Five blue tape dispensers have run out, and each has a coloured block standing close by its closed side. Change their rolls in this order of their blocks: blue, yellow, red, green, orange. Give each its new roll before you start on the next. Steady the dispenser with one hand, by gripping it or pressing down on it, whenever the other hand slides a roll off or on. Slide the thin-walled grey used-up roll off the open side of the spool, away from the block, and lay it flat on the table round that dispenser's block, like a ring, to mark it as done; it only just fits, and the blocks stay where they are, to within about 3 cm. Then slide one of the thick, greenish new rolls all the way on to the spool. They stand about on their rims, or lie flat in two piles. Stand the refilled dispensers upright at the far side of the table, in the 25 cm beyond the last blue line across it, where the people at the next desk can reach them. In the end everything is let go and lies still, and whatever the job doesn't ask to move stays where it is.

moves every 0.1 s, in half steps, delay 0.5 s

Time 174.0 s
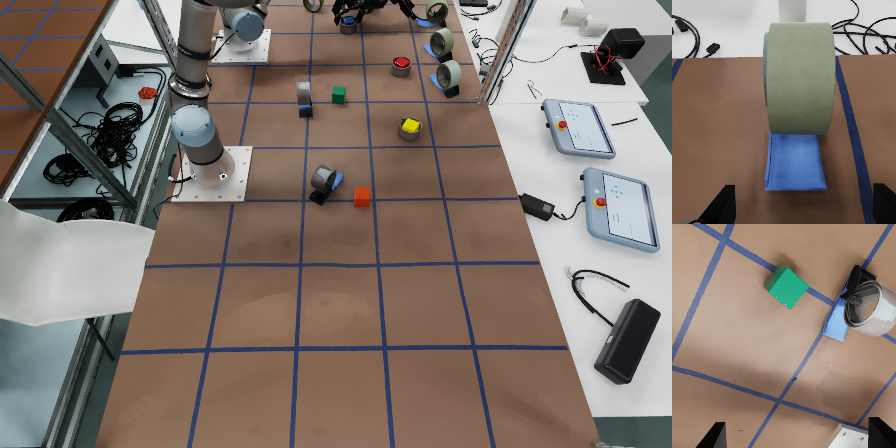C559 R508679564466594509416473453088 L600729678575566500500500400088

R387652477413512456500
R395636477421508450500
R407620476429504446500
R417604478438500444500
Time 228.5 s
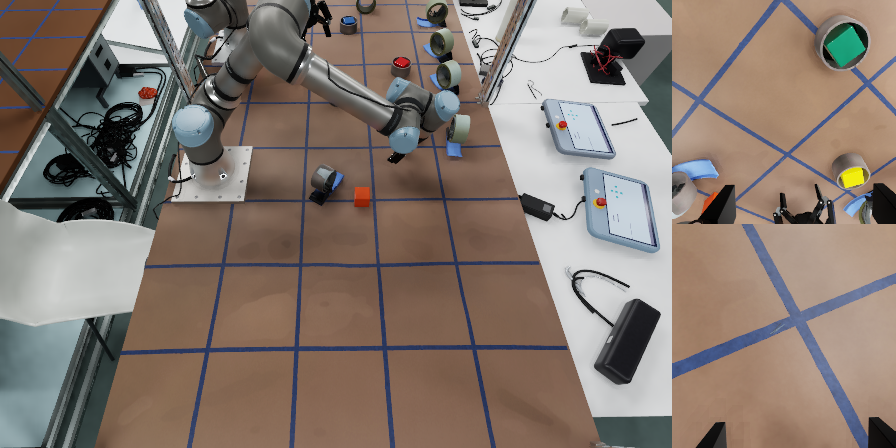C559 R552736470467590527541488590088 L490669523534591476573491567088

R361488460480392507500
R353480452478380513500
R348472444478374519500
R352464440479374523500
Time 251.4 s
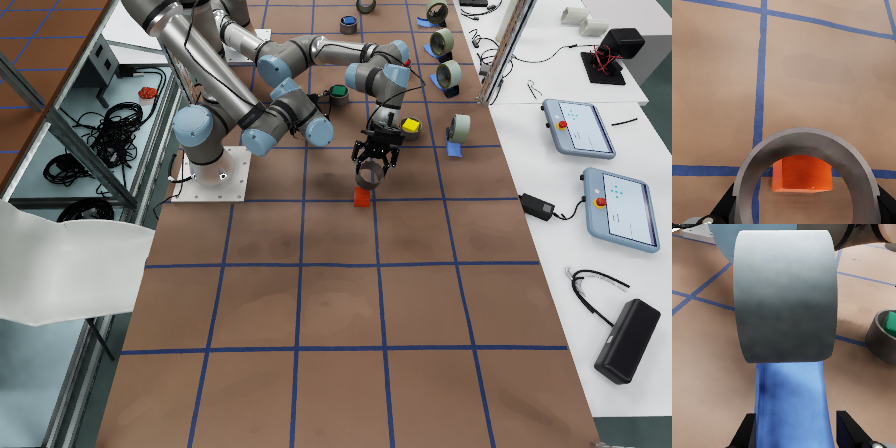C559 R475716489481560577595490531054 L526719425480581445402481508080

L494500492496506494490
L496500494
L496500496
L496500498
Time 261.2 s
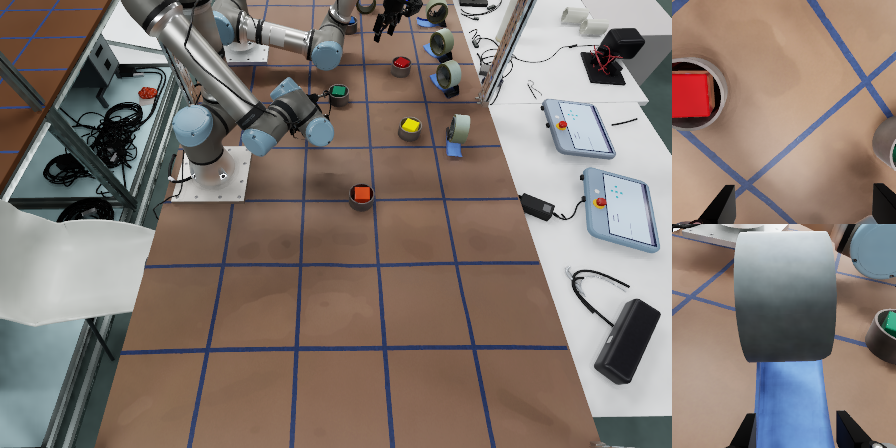C559 R475716489481560577595490531054 L549699582478597496439483423088

L532522715519472522500
L520532782523464529500
L510522718517472524500
L493530772521466529500
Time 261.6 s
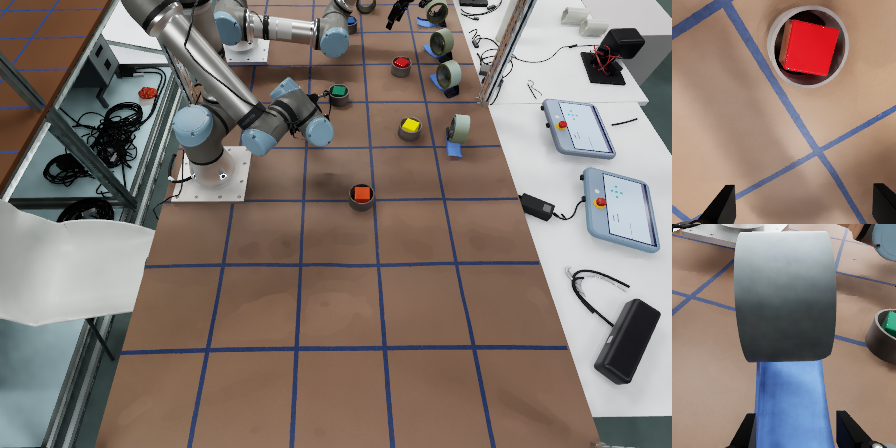C559 R475716489481560577595490531054 L560703611468595501454486413088

L490522708515474524500
L469528753517468530500
L449532775519466532500
L454524723515474526500
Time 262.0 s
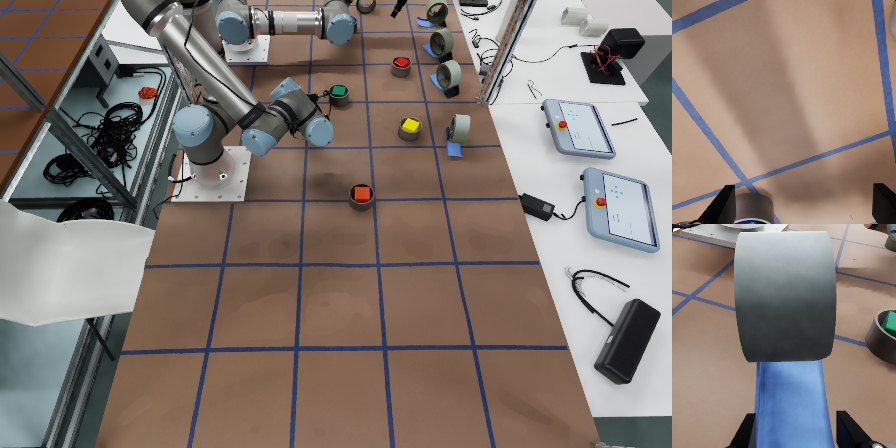C559 R475716489481560577595490531054 L565706640457590505468490406088

L440526724515474526500
L439522696511478524500
L444518660509482520500
L459510611506486514500
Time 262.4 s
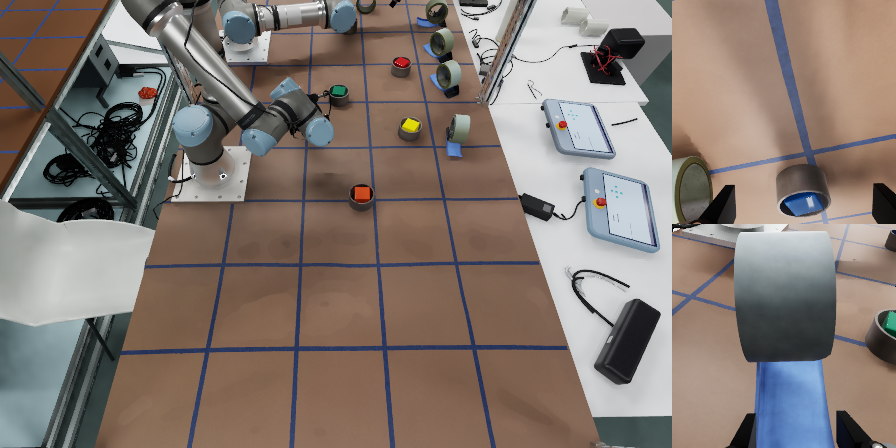C559 R475716489481560577595490531054 L564710669447584505481494402088

L474504569504492508500
L487500536502496504500
L494496518
L498496508
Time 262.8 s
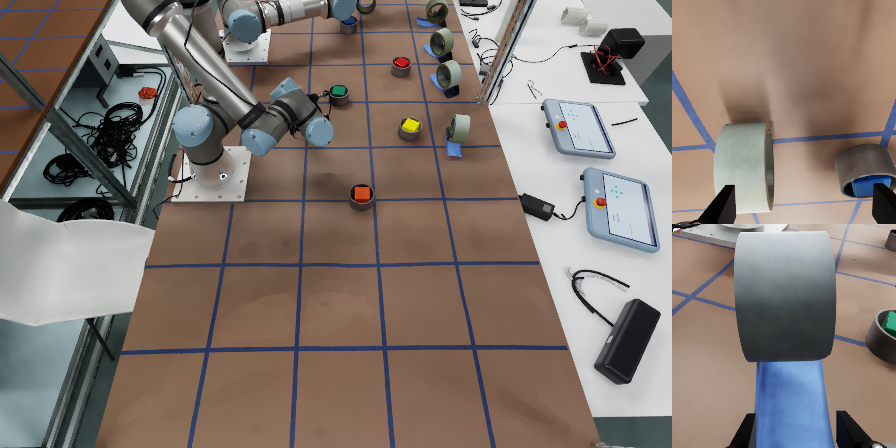C559 R475716489481560577595490531054 L557714697437578503492498400088

L500494504
L500494500
L502496500
hold
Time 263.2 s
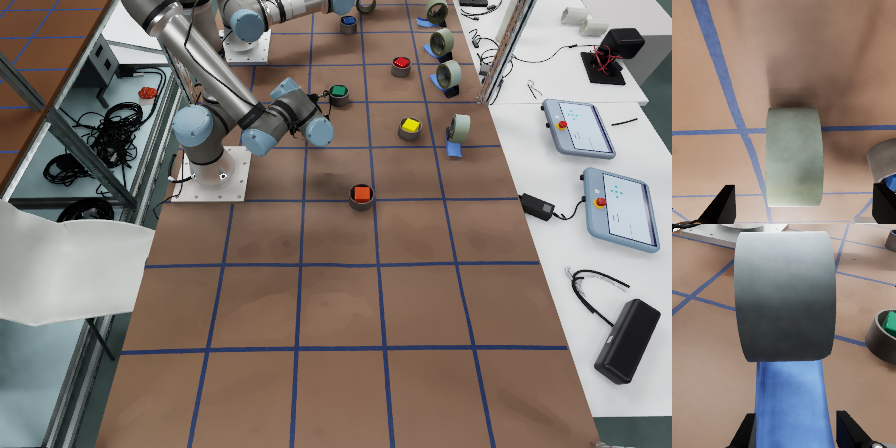C559 R475716489481560577595490531054 L553716707433574502497500400088

hold
hold
hold
hold
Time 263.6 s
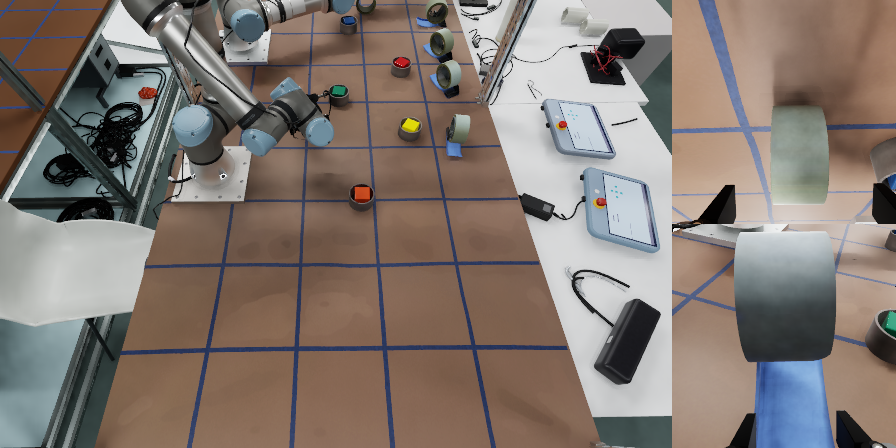C559 R475716489481560577595490531054 L553715708433574502497500400088

L494510498
L488518498
L480526501
L476534501
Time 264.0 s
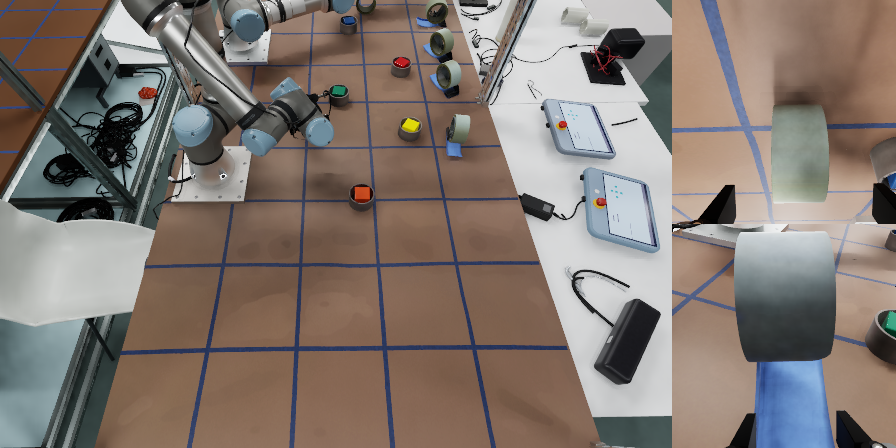C559 R475716489481560577595490531054 L553715708433574502497500400088

L474532503
L476530503
L476528503
L478528503
L478526503
L480524503
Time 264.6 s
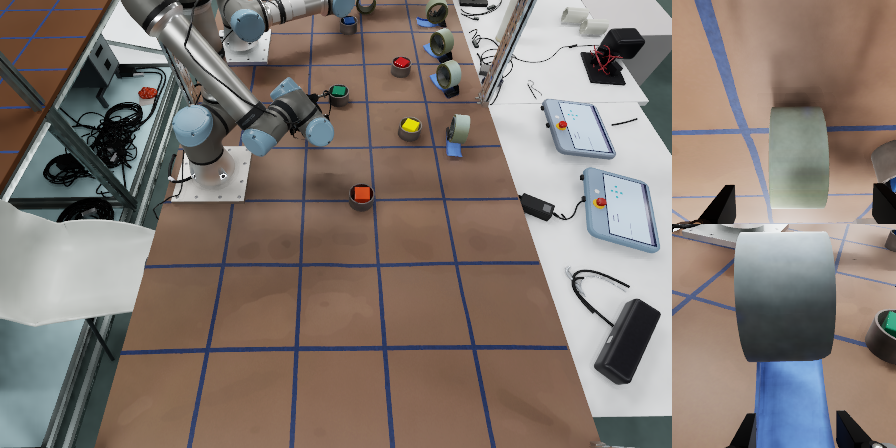C559 R475716489481560577595490531054 L551717708433575502497500400088

L484520502
L486516502
L490512502500502500460
L492510500500502500460
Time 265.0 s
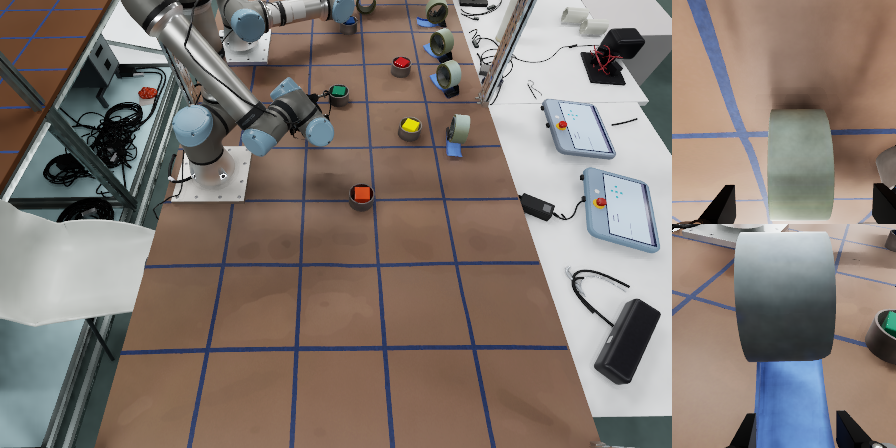C559 R475716489481560577595490531054 L549720708433575502497500400088

L494508500500502500460
L494508500
L496506500500500502460
L496506500500500502460
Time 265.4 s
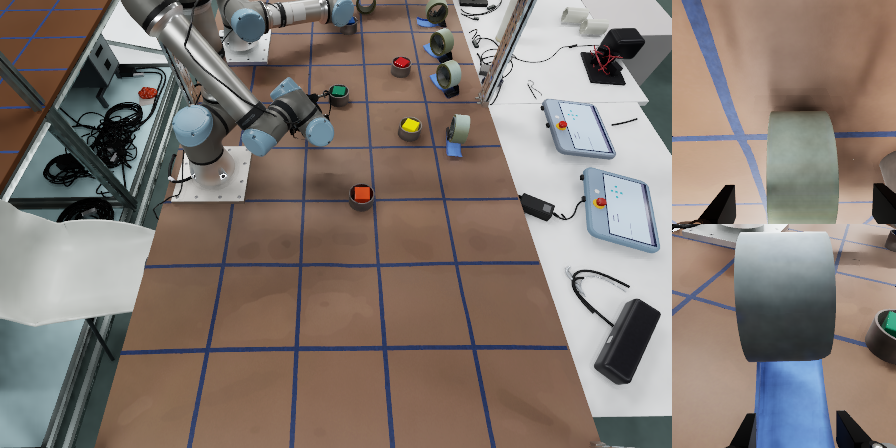C559 R475716489481560577595490531054 L547722708433575502497500400088

L496506500500500502460
L498506500500500502460
L498496500500500502460
L498486500
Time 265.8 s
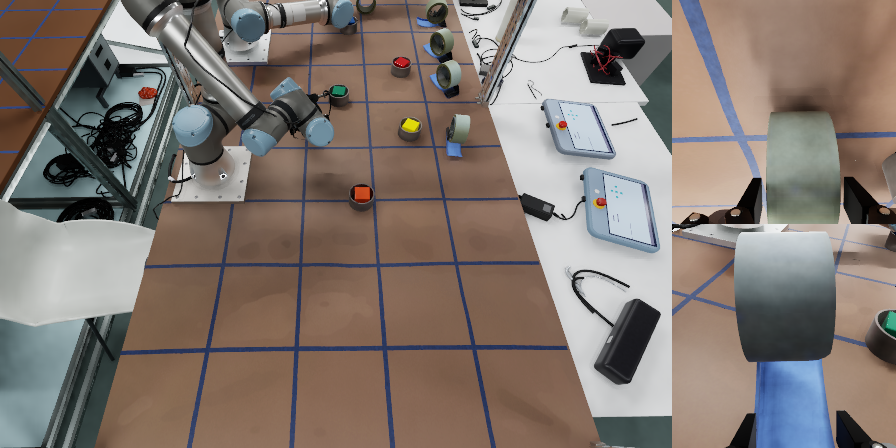C559 R475716489481560577595490531054 L547722708434575503496500400053

L498476500
L500468500
L500458500
L500456500
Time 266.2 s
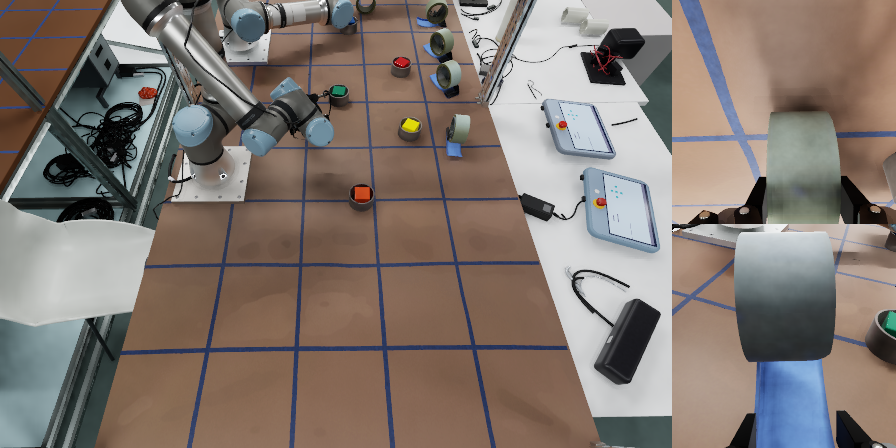C559 R475716489481560577595490531054 L547723708433574503496500400049

L500466500
L500474500
L500484500
L500490502
L502494502
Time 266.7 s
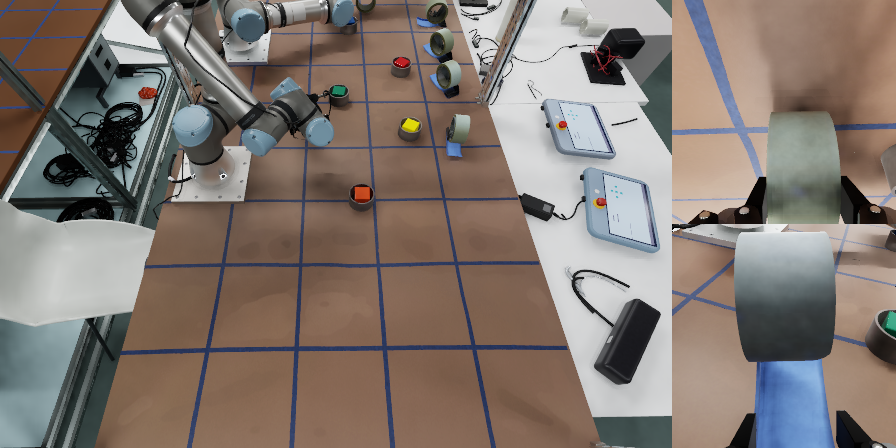C559 R475716489481560577595490531054 L546720708433574503496500400048

L502496502
L500500500
L500502500
hold
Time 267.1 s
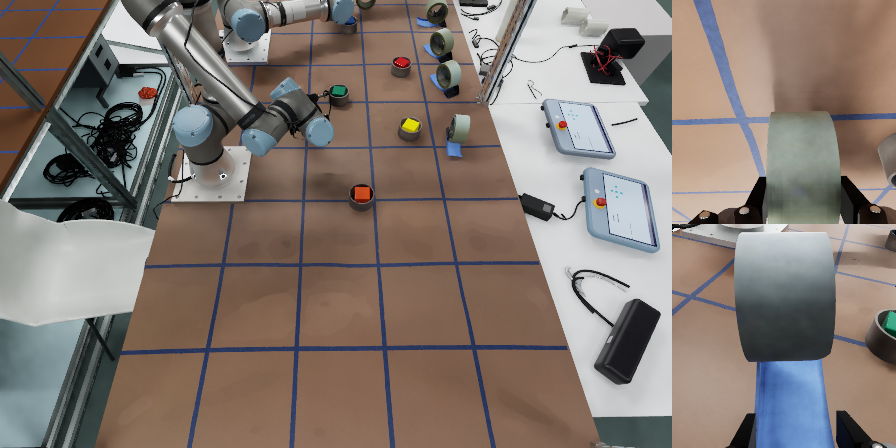C559 R475716489481560577595490531054 L546717708433574503496500400048

hold
L504502494502498498490
L511500476506496496490
L525498449514492494490
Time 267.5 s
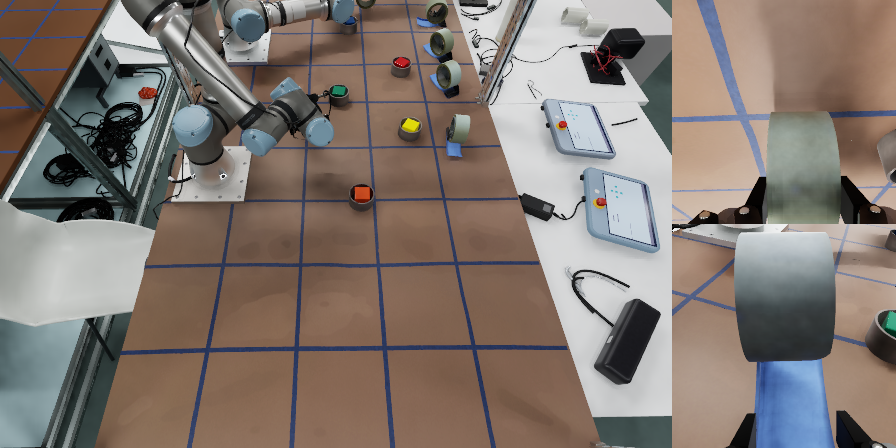C559 R475716489481560577595490531054 L546716708433574503496500400048

L540494413524486491490
L553488379532480487490
L560484344540476481490
L565480316545470477490
L564476294549468473490
L560476278549464471490
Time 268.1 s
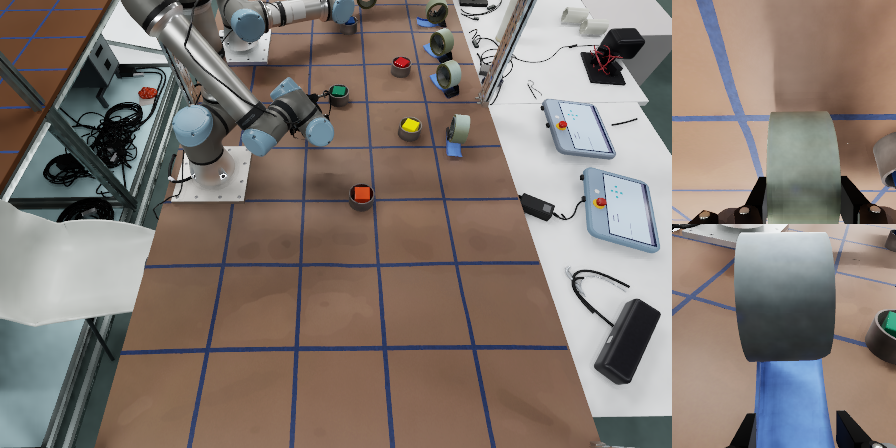C559 R475716489481560577595490531054 L548715706434575504498503400048

L552474271547462467490
L542474269545462467490
L530476277541462467490
L520478291535464467490
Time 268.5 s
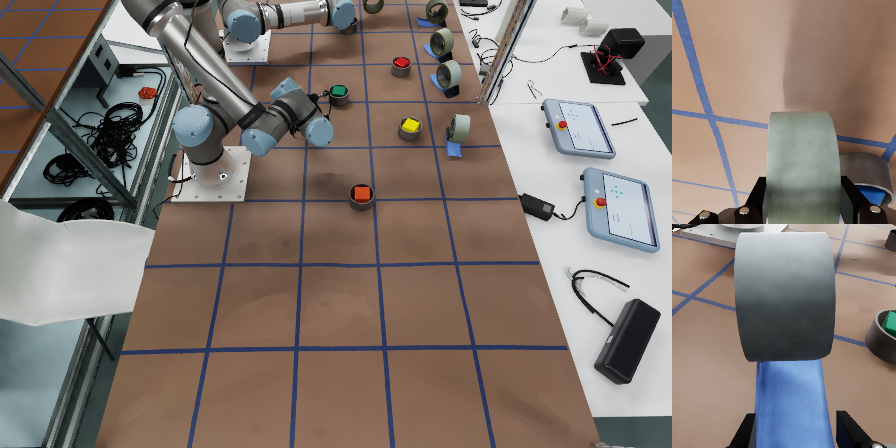C559 R475716489481560577595490531054 L555713689439579510508518402048

L511480316529468471490
L506484346523472475490
L501488386516480482490
L500494426510486488490
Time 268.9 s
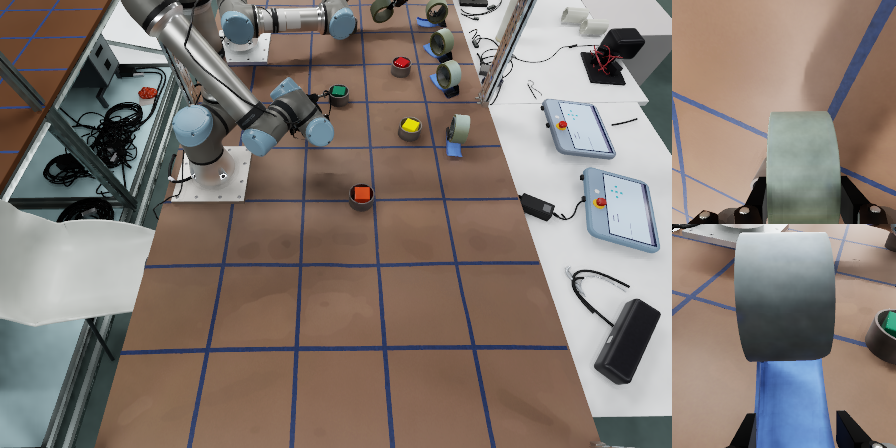C559 R475716489481560577595490531054 L562709659449584518529537412048

L499498456506492494490
L499500476
L500502488
L500502494
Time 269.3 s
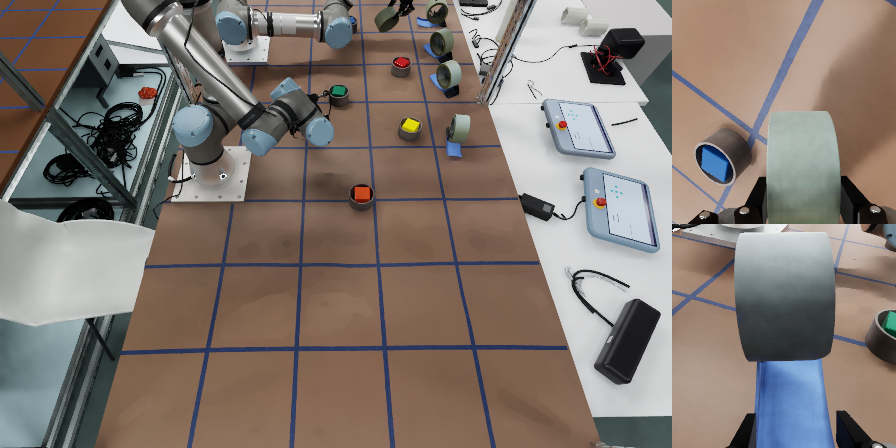C559 R475716489481560577595490531054 L563707640456587522543542420048

L500502496
hold
hold
L500502496
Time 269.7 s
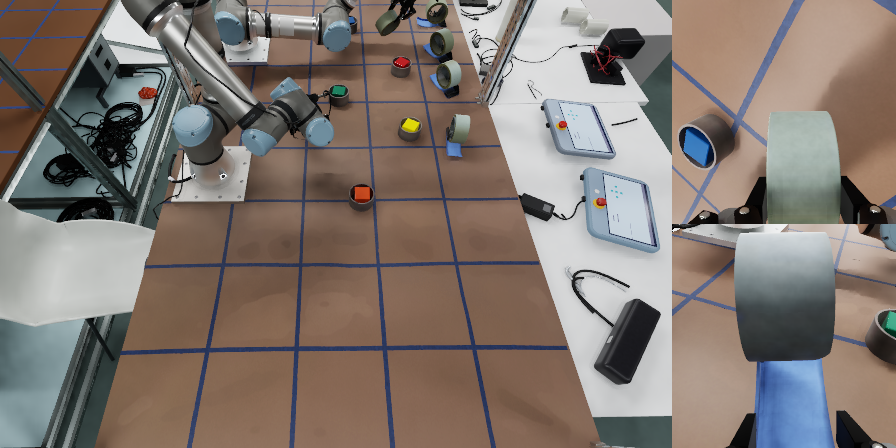C559 R475716489481560577595490531054 L563706633458588523548543424048

L500500486502498498490
L499496468504494494490
L496494444506490490490
L494490420510486484490
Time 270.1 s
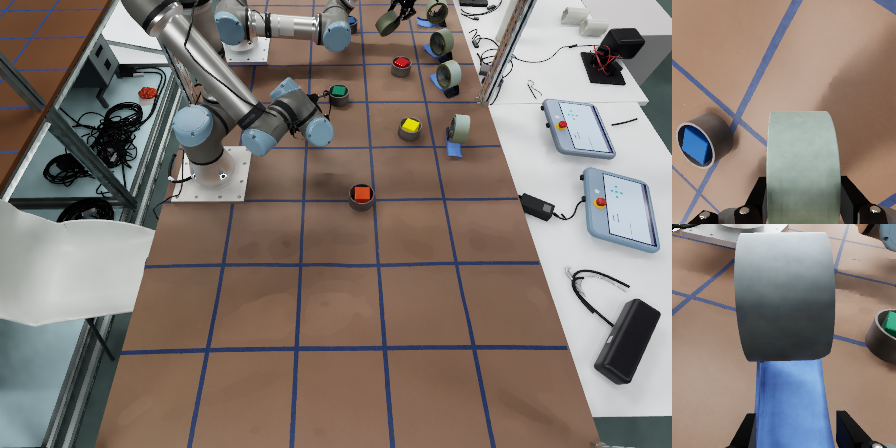C559 R475716489481560577595490531054 L563706633458588523548543424048

L491486396511482480490
L487482372513476476490
L480480352515472472490
L473476333515468470490
L463474317515464466490
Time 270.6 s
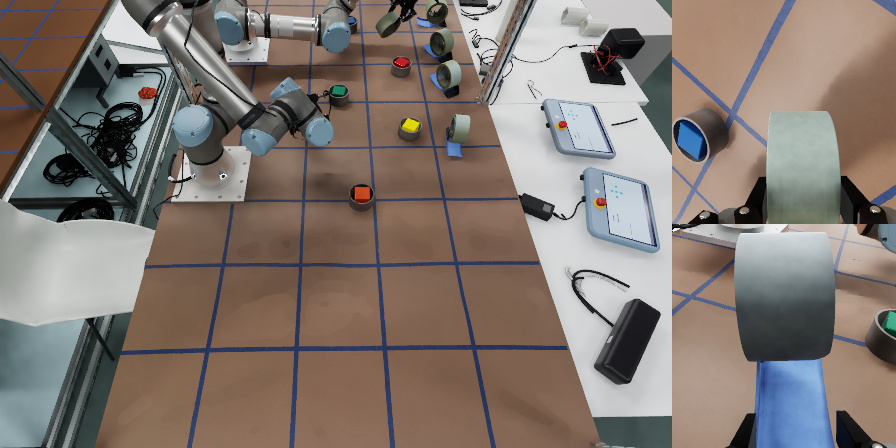C559 R475716489481560577595490531054 L563706629459588524551543425048

L453472303513460464490
L440470292511458462490
L428470284509454460490
L416468278507452458490
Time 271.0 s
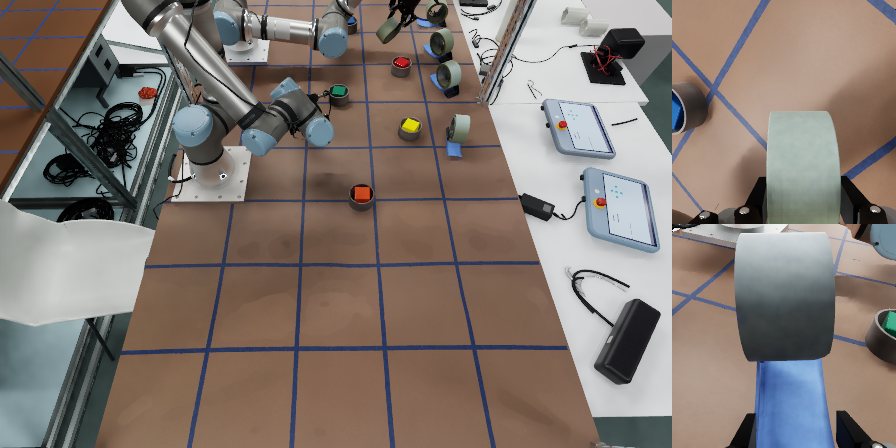C559 R475716489481560577595490531054 L562704615465590525561542433048

L402466277505450458490
L390466277501448458490
L378466279497448460490
L366466286493448462490
